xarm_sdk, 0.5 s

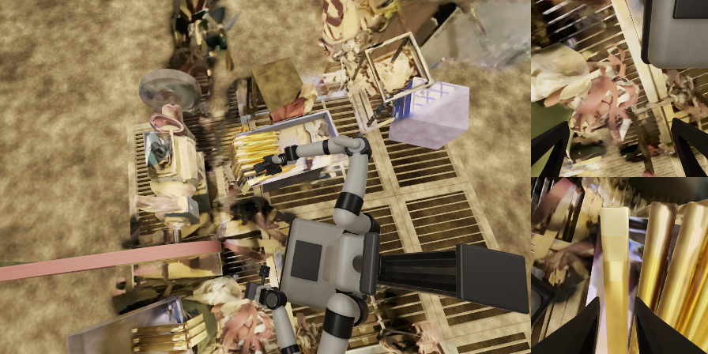R 399 -372 468, 37 27 -89, 62 -78 2, 30. L 295 184 471, -3 1 -100, -100 -3 3, 89. Camera 305 63 1779, 6 -30 -95, -98 -21 0
right.set_servo_cartesian([399.1, -372.0, 468.4, 178.4, -27.0, 39.2])
right.set_gripper_position(284)
left.set_servo_cartesian([295.3, 184.4, 471.4, 178.1, 0.7, -88.3])
left.set_gripper_position(844)

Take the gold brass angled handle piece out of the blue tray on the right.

right.set_servo_cartesian([398.2, -368.0, 453.9, 179.1, -27.0, 38.6])
right.set_gripper_position(279)
left.set_servo_cartesian([293.7, 181.7, 470.6, 178.1, 0.7, -88.3])
